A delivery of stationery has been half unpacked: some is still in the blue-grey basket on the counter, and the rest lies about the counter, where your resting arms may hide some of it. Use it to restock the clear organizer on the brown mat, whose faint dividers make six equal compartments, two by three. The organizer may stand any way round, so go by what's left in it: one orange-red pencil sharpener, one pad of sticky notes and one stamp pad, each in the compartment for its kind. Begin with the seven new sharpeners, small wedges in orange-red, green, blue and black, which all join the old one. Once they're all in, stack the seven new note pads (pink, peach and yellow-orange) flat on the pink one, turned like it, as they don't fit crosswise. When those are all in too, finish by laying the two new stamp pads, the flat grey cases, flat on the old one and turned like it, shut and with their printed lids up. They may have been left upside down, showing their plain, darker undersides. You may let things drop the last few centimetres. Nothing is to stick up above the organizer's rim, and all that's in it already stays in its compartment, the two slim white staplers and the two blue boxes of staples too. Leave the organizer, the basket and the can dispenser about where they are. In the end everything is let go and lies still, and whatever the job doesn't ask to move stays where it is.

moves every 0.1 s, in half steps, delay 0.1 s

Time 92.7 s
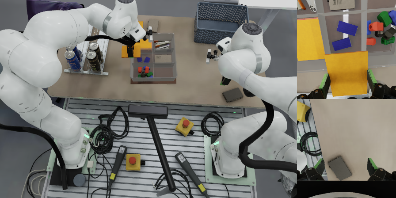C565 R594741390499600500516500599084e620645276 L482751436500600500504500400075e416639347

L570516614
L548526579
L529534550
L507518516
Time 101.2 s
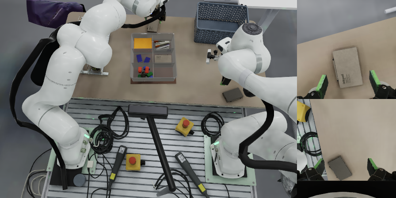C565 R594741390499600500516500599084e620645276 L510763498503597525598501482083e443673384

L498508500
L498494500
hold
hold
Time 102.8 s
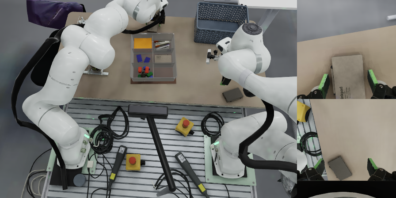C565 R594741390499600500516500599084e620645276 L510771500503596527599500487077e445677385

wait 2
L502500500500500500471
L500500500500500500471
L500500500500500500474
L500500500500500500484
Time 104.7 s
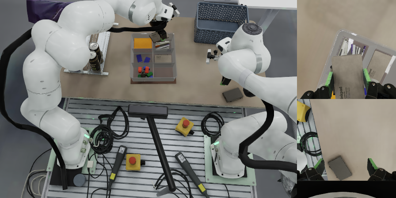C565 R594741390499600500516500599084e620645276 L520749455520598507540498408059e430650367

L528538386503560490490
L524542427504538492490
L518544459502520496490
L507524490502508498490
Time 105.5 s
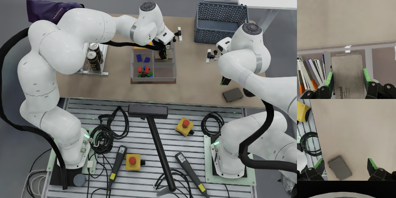C565 R594741390499600500516500599084e620645276 L527759435528596500503499400059e429648363

hold
hold
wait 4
R504474498498530504494 L500500500500500500514
R506448498494562508494 L500500500500500500510
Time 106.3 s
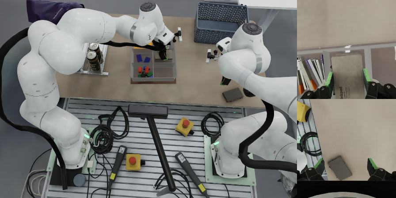C565 R594740390498600500525501597083e619645276 L527759435528596500503499400059e428647362

R518450493493578510495 L490460503500500504510
R523478489491582511500 L480420505500500508500
R531510486488584509500 L445394517501502514500
R531516486484584509500 L419404529499502516500
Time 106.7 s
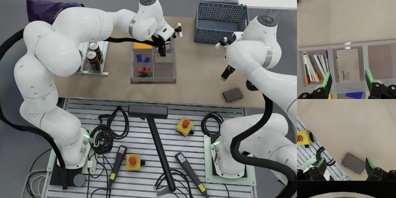C565 R598734389490599497570509571077e614645274 L524748435525597501503500400069e426645359

R535526486482584509500 L398428538499500514500
R537534488482584509500 L398434540499500512500
R541542488480582507500 L394438536499500512500
R539544488478582507500 L392442538499502514500
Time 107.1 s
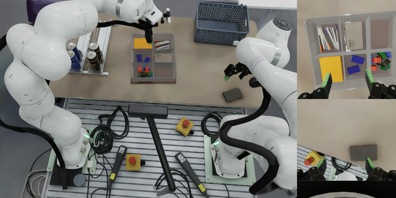C565 R607740385479598492598521506077e605643277 L501730444515599500503500400069e419640352

R539548490474582505500 L390446540499502514500
R537550490474582505500 L390444538499500512500
R534552492472580504500 L392444536501500512500
R534556492470580504500 L392444536501502512500
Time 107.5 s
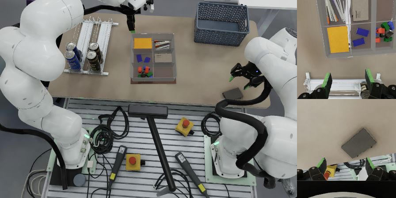C565 R614749383471595489585521451077e601639286 L481720451507600500503500400069e415639350

R526560495468576502500 L412454531499502512500
R522562497468572502500 L427462528499500510500
R510552499476554499500 L465482516
R504544502482540499500 L490496505
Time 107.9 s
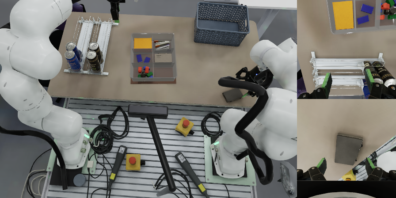C565 R620763381461591486542504409077e602635301 L463711457500600500503500400069e412638349

R498522502492520498500 L502504500
R498508500
hold
hold
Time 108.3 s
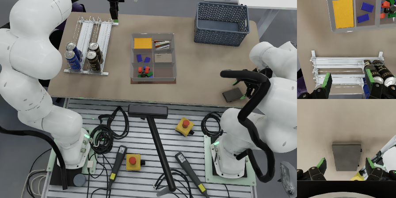C565 R620766382461591486534500406077e603634306 L463711457500600500503500400069e412638349

hold
hold
hold
hold
hold
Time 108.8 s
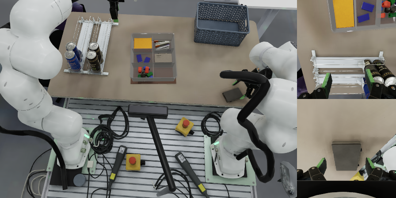C565 R619766381461591486534500406077e603634306 L463711457500600500503500400069e412638349

hold
R498506498
R496512498
R490524497
R488530497
R490524497
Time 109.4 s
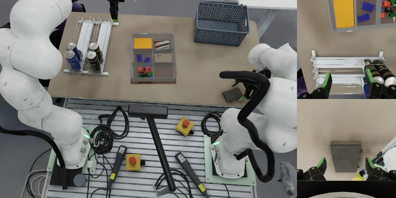C565 R618768381461591486534500406077e603634307 L463711457500600500503500400069e412638349

R494514500
R498504502
hold
hold
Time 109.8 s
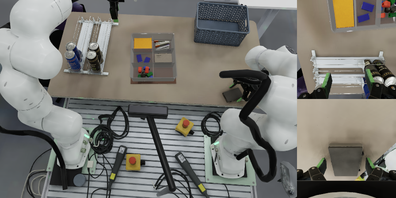C565 R617771380461591486534500406077e604634308 L463711457500600500503500400069e412638349

hold
R500500502500500500471
R500500502498500500471
R500500500498500500473
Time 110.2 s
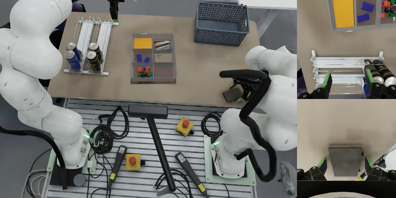C565 R617771380461591486534500406065e604633309 L463711457500600500503500400069e412638349

R500500500500500500483
R500500498500500500489
R500500498500500500489
R500500500500500500489
hold
R488460503515478519490 L530512462489494475513
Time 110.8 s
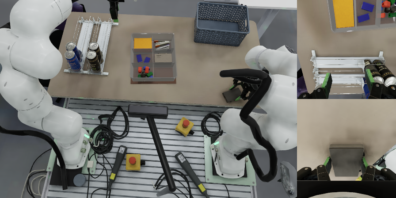C565 R617771380460591486534500406059e604634308 L463711457500600500503500400069e412638349

R476420505532458536490 L560524425477488451513
R437396520547450549490 L574532396470486434511
R405410527553448549490 L576534390468484432500
R372436535553452545490 L584534389464484430500
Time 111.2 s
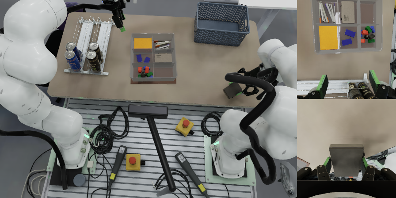C565 R605754383438578493559540430059e606635298 L478716438540590481508476403082e409636342

R372444539554458541490 L582536393464486432500
R366448538556462539490 L580532395464488434500
R364452540558466537490 L578530395462488436500
R364458542560472535490 L561522414467490448500
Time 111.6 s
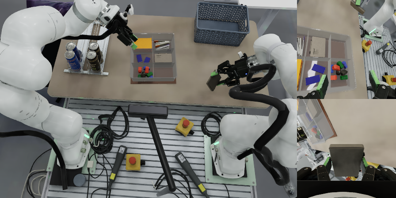C565 R581744390421561499558574467059e611636294 L493722418574559467500451413082e407635338

R364458542560476535490 L548520435474492459500
R364458542562478533490 L526506470489496479500
R364458544564482532490 L508502494498498492500
R362458546566486532490 L496496504
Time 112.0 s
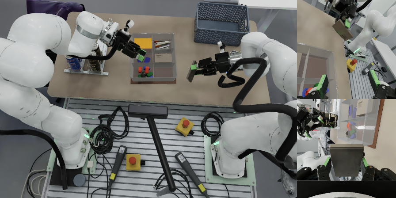C565 R553734397408539505539591516059e616635299 L501725407586534463490439421082e408636340

R364458544566488530490
R366458545568494528490
R368456545566496528490
R388466536555500525490
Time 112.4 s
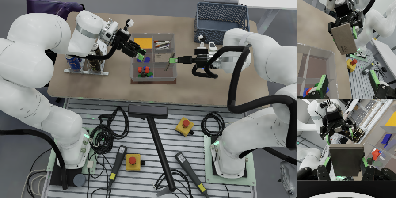C565 R521724406401511511515574566059e612633315 L501725407587534463490439421082e408636340

R410472533545502522490
R455484521525504511490
R486494507506502504490
R504498504
